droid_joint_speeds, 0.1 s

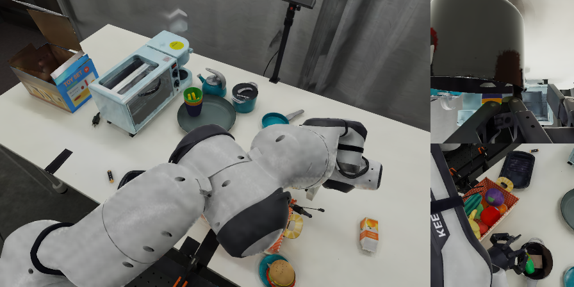R joints -35 58 1 -75 51 94 -138, 619 -175 97, 12 86 -50, -99 15 2, 36. Camera 72 -255 871, 53 28 -80, 47 -89 0

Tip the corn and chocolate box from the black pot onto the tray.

[0.00, 0.01, 0.00, 0.00, 0.00, 0.01, -0.01, 0.60]
